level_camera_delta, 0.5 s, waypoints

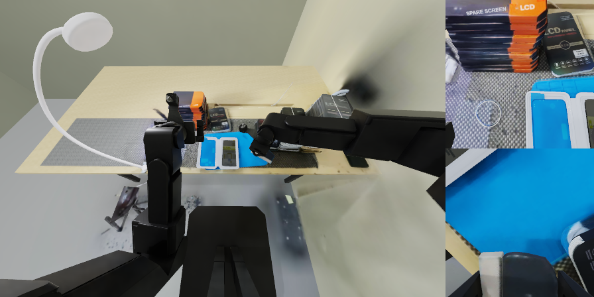R 153 482 262, -1 100 3, 54 -2 84, 52. L -134 353 281, 1 67 74, 100 -1 -1, 99. Base. Camera 561, -1 87 49, 100 1 0

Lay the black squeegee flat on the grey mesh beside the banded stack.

R540505467503469501484 L500500500500500500500 B500500500
